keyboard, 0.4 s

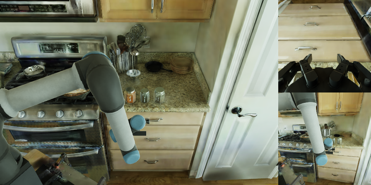R -4 942 919, 0 71 71, -100 0 1, 75. Camera 917, 0 61 79, 100 0 0

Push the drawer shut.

esc
